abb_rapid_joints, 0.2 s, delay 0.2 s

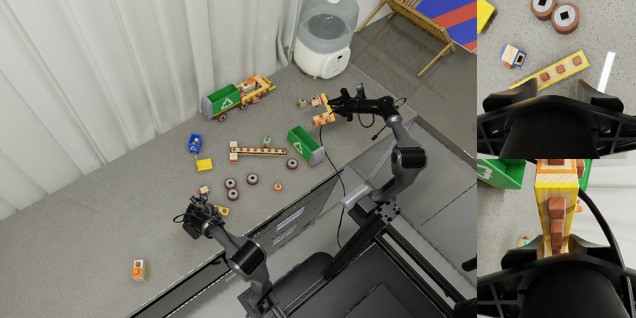R joints -35 86 -67 64 56 2, 394 -372 217, 83 36 -43, 39 20 90, 31. L joints 10 95 -65 -32 58 -75, 351 269 70, 30 -37 -88, -94 -26 -22, 54. Camera -135 486 1302, 43 -30 -85, -58 -81 0
T_ROB_R: MoveAbsJ [-35.1,85.7,-66.9,63.7,56.3,2.1], vmax, fine, tool0;
T_ROB_R: g_MoveTo 30.8;
T_ROB_L: MoveAbsJ [10.3,95.5,-64.9,-32.0,57.8,-74.9], vmax, fine, tool0;
T_ROB_L: g_MoveTo 54.4;

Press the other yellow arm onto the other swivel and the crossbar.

T_ROB_R: g_MoveTo 0.0;
T_ROB_L: MoveAbsJ [1.2,96.9,-71.0,-14.5,57.6,-78.1], vmax, fine, tool0;
T_ROB_L: g_MoveTo 54.0;
